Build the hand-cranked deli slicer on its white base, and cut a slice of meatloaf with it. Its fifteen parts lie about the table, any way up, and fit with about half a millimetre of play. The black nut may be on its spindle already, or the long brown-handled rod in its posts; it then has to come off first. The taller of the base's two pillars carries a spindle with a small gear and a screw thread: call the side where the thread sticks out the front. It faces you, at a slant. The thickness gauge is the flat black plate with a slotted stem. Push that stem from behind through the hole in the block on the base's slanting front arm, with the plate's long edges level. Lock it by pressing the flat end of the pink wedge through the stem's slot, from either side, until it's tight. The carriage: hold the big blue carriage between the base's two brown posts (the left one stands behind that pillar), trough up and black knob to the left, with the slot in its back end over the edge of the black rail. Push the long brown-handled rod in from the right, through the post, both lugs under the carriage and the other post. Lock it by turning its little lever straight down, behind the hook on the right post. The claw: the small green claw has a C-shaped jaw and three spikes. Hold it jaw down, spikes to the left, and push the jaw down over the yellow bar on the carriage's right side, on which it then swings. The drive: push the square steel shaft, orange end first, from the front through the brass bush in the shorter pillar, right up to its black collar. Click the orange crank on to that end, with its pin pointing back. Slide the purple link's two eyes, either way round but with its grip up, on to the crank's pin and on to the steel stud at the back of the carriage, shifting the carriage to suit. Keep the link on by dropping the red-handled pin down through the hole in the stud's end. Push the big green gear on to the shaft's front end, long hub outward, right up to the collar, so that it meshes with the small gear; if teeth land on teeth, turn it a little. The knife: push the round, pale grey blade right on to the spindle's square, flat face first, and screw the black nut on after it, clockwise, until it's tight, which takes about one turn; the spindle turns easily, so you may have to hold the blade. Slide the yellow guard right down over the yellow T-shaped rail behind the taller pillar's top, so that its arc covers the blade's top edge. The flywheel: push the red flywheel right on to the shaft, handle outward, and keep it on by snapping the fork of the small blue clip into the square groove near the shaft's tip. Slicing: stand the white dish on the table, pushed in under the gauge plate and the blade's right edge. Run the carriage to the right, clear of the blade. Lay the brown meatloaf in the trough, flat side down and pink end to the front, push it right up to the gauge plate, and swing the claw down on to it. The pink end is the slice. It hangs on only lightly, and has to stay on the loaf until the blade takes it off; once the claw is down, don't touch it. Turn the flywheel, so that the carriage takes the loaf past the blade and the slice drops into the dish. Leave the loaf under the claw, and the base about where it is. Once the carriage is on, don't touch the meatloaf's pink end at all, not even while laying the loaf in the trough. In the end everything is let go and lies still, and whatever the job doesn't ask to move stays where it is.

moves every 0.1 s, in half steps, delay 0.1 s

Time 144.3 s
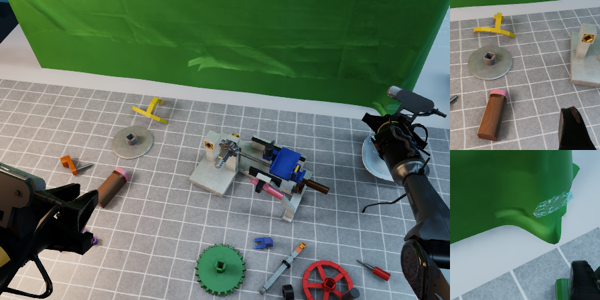C555 R608654381548558565580501440012 L450602307532552580593498464027

L487514496496500511500
L487514494496500511500
L487514494496500511500
L487514494496500511500
L487514496496500511500
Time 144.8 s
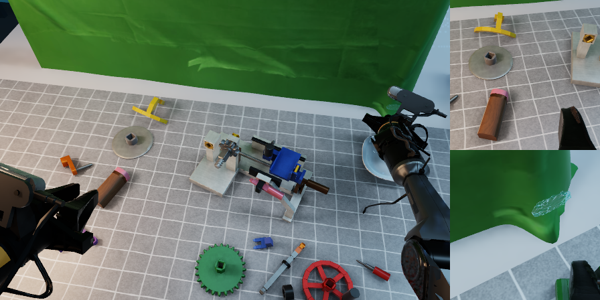C555 R609654381549558565580501440012 L450602307531552580593498464027

L487514496496500511500
L487514496496500511500
L487514494495500509500
L487514494495500509500
L489514494495498509500
L489514496495498507500
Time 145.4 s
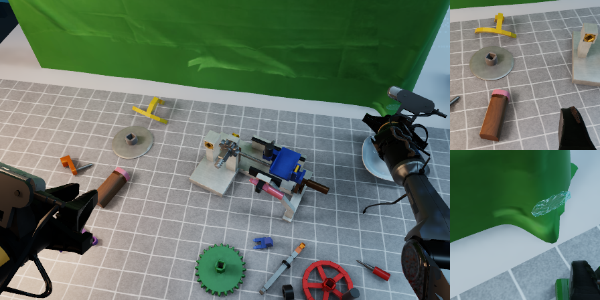C555 R609654381549558565580501440012 L450602307531552580593500464027

L489514496495498507500
L489514496495500509500
L491514493495500507500
L491514493495500507500
L489514496495498507500
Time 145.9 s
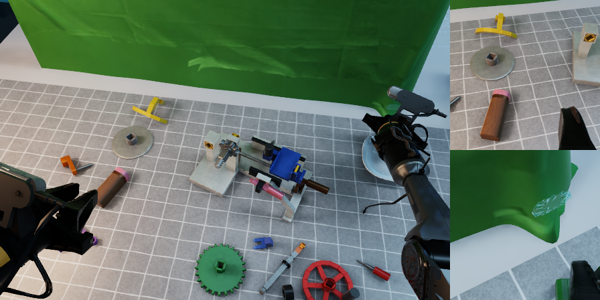C555 R609654381548558565580501440012 L450602307531552580593500464027

L489514496495498507500
L489514494495498507500
L489514496495498507500
L489514496495498507500
L489514494495500507500
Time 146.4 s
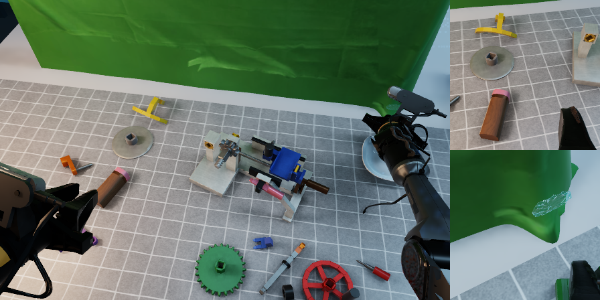C555 R609654381548558565580501440012 L450602307531552580593499464027

L489514494495500507500
L489514496495500509500
L491514493495500507500
L491514493495498507500
R498470500 L491514493495498507500
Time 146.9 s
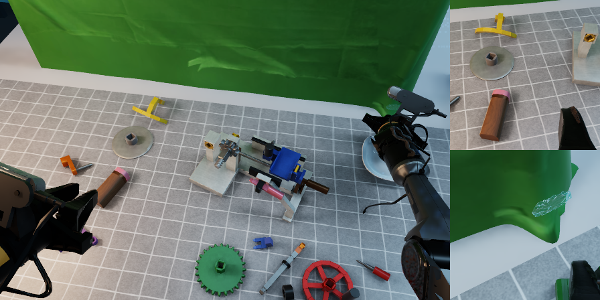C555 R609654381548558565580501440012 L450602307531552580593500464027

R494438499 L489514496495498507500
R468408493 L489514496495500509500
R443380490500498498490 L489514494495500509500
R418374484500496498490 L489514494495500509500
R407380478498494500490 L491514495495500507500
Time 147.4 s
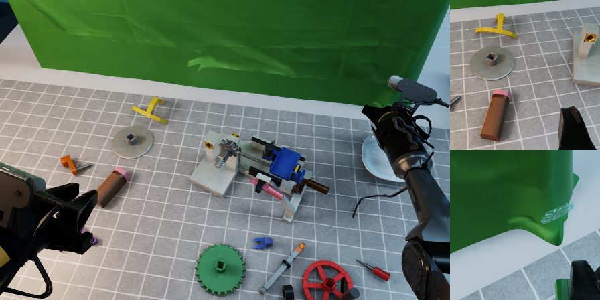C555 R601641380547560565580501441012 L450602307531552580593500464027

R411406469 L491514493495500507500
R421428465496496501490 L491514493495498507500
R429446466 L491514495495498507500
R432466461 L489514496495498507500
R431478455496500499490 L489514496495500507500
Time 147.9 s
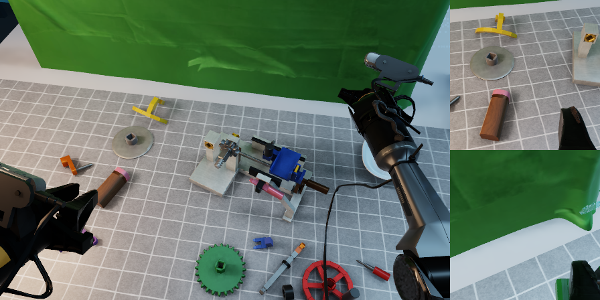C555 R584628376544561566583501445012 L450602307531552580593500464027

R433480453 L489514494495500507500
R431480451498498498490 L489514494495500507500
R434478449 L491514493495500507500
R436478446502498498490 L491514495495498507500
R439480444 L491514493495498507500
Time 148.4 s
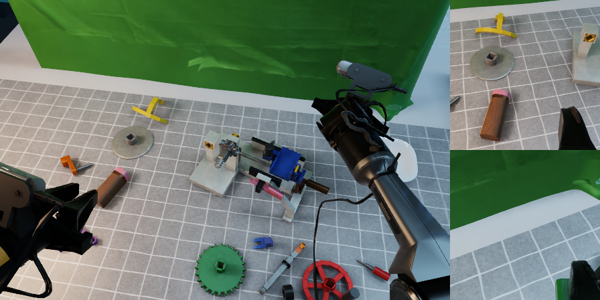C555 R567625365542562566585499447012 L450602307531552580593500464027

R441480441501498496490 L489514496495498507500
R443480441 L489514496495500509500
R446480436503498495490 L489514494495500509500
R450484432503498495490 L489514494495500509500
R456484433503498495490 L491514493495500507500
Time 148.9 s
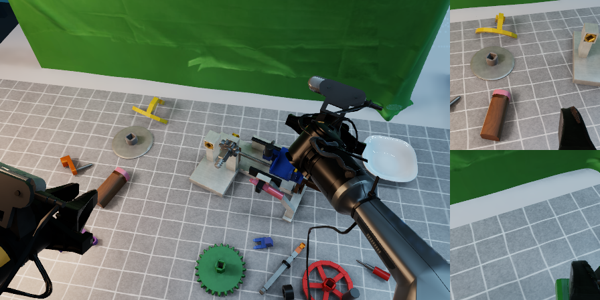C555 R552624353540561569587499451012 L450602307531552580593500464027

R474484454 L491514495495500507500
R483486460504500497490 L491514495495498507500
R487490462 L489514494495498507500
R489492461506502497490 L489514496495498507500
R488490466506502497490 L489514496495500507500
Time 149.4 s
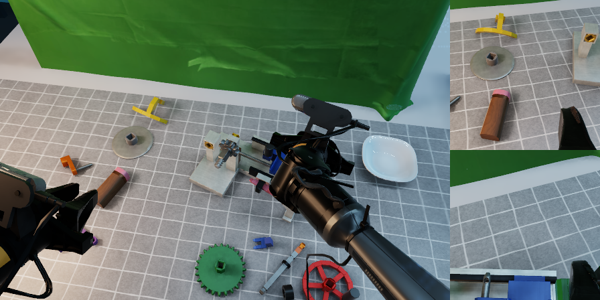C555 R546623344538560571588499453012 L450602307531552580593500464027

R491488471505502495490 L489514494495500507500
R497488480 L489514494495500507500
R504492485 L491514493495498507500
R506494487 L491514493495498507500
R505498485 L489514496495498507500
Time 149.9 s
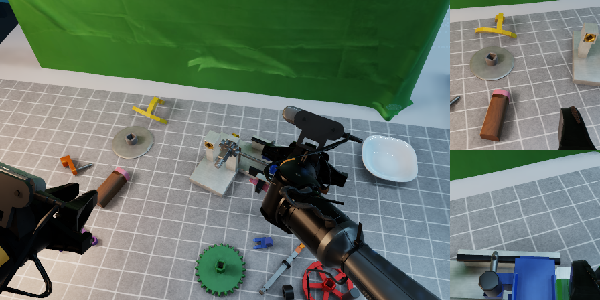C555 R543624340537558572589499454012 L450602307531552580593500464027

R503498483502502498490 L489514496495500507500
R503498483 L489514494495500507500
R506494489 L491514493495500509500
R506490497 L491514493495500507500
R506488499 L491514495495498507500
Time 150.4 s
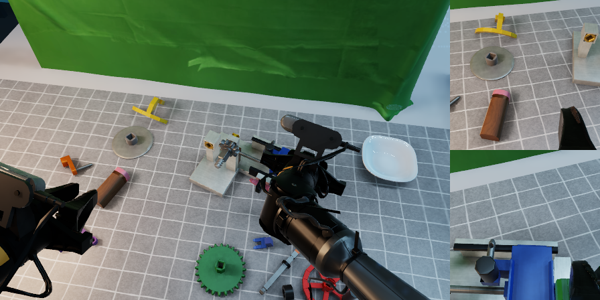C555 R542626338538558572589499454012 L450602307531552580593500464027

R506486501 L489514496495498507500
R508486501 L489514494495498507500
R506488499 L489514494495500507500
R506488499 L489514496495500507500
R506488501 L491514495495500509500
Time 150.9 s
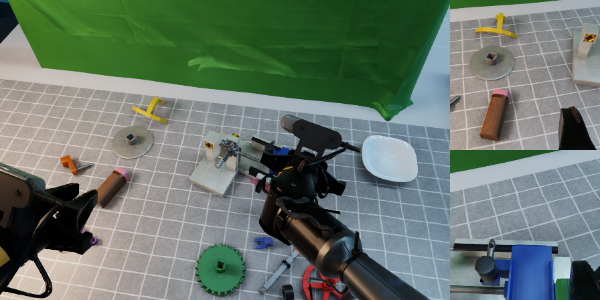C555 R542626338538558572589499454012 L450602307531552580593500464027

R508488501 L491514493495500507500
R506488501 L489514494495498507500
R506488501 L491514495495498507500
R506488499 L491514495495498507500
R506488501 L489514494495498507500
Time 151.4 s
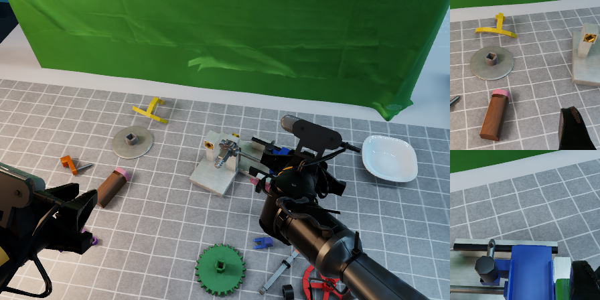C555 R542626338538558572589499454012 L450602307531552580593499464027

R506488501 L489514494495500509500
R506488501 L489514496495500509500
R506488501 L489514496495500509500
R506488499 L491514493495500507500
R506486501 L491514493495500507500
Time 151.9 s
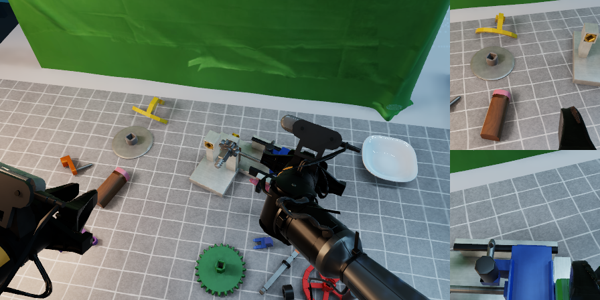C555 R542626338538558572589499454012 L450602307531552580593500464027

R506488501 L491514493495498507500
R506488501 L489514496495498507500
R506488499 L489514496495498507500
R506488499 L489514496495500507500
R506488501 L489514494495500507500
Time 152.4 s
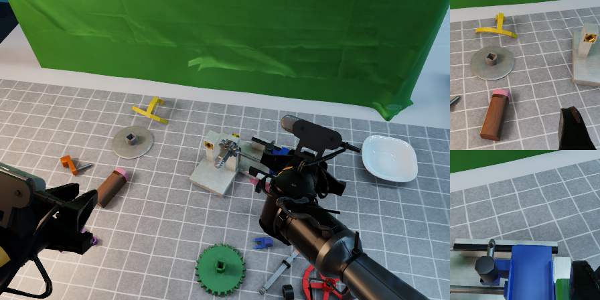C555 R542626338538558572589499454012 L450602307531552580593500464027

R506488501 L491514493495500507500
R506488501 L491514493495500507500
R508488501 L491514495495498507500
R506492501504502497490 L489514496495498509500
R502500502505502495490 L489514494495498507500
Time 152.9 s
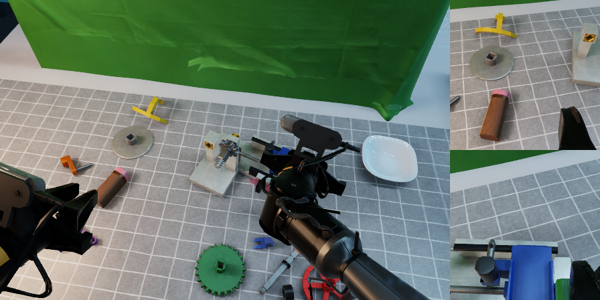C555 R542625338538558572589499454012 L450602307531552580593500464027

R502506500505502495490 L489514496495500507500
R500506500 L491514493495500507500
R502506500 L491514493495500507500
R502504502 L491514493495498507500
R504504499 L489514496495498507500
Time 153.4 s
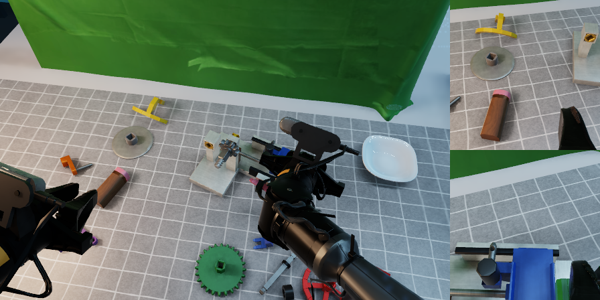C555 R542625338539556574589500454012 L450602307531552580593500464027

R504504499 L489514496495498507500
R504504501 L489514496495500509500
R504502501 L489514496495500509500
R502502502 L491514493495500507500
R502502502 L491514493495500507500
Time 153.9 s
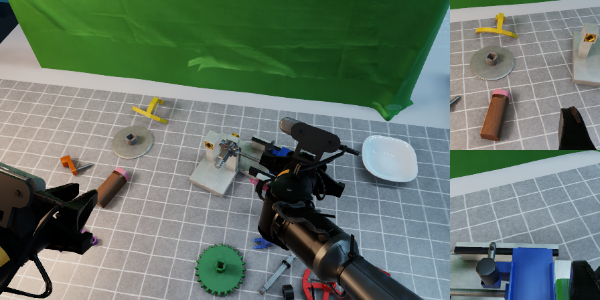C555 R542626338539556574589499454012 L450602307531552580593500464027

R504502501 L491514495495498507500
R504502501 L489514496495498507500
L489514496495498507500
L489514494495500507500
R504502501 L489514494495500507500
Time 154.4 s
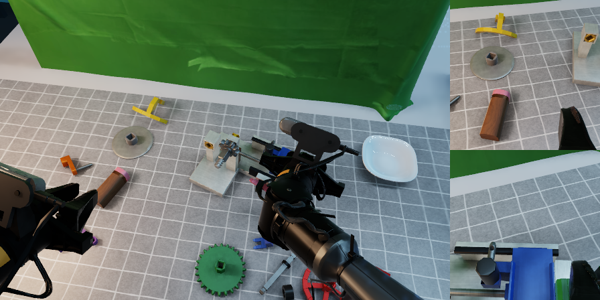C555 R542626338539556574589499454012 L450602307531552580593500464027

L491514495495500509500
L491514493495500507500
L489514496495498507500
L489514496495498507500
L489514494495498507500
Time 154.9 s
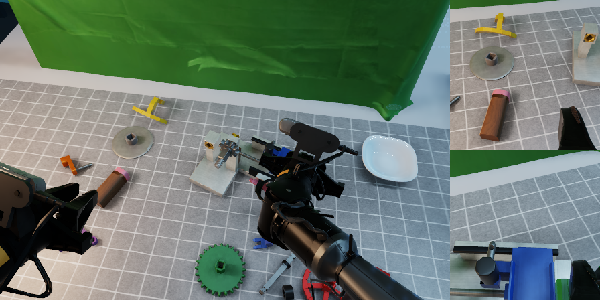C555 R542626338539556574589499454012 L450602307531552580593500464027

L489514494495498507500
L491514495495500509500
L491514495495500509500
L491514493495500509500
L491514493495500507500
L489514494495500507500
L489514496495500507500
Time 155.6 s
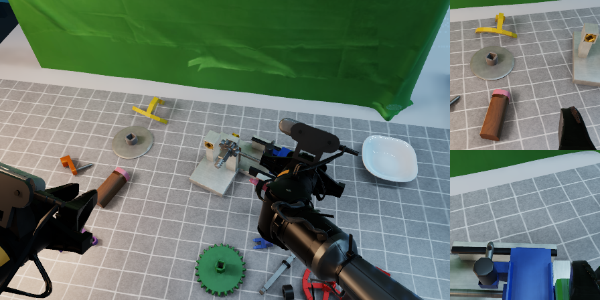C555 R542626338539556573589498454012 L450602307531552580593500464027

R500500500509500494490 L491514495495500509500
R500500502520500488490 L491514493495498507500
R500508500517500491490 L489514494495498507500
R498516498508500497490 L489514496495498507500
R499516496 L491514495495500509500
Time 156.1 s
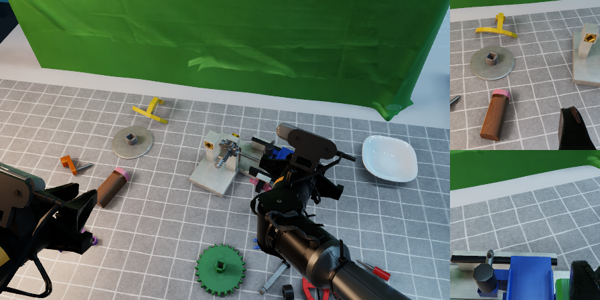C555 R542626338542548577588498453012 L450602307531552580593499464027

R499516494 L491514493495500507500
R497514492 L491514493495500507500
R496514490496500501490 L491514495495500509500
R496514489 L491514495495500507500
R494514487 L489514496495498507500
